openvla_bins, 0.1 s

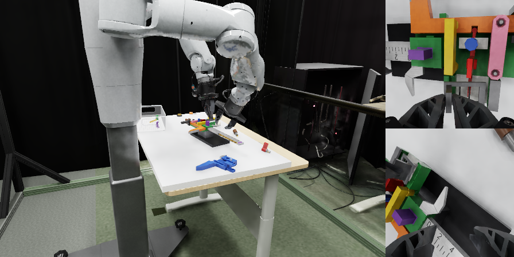R 128 -13 1112, -33 65 68, 81 56 -14, 39. L 86 -61 1198, 14 99 9, -50 -1 87, 5. Camera 422, 0 -95 -32

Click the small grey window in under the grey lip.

128 128 128 128 128 128 130 127 128 129 129 128 129 0
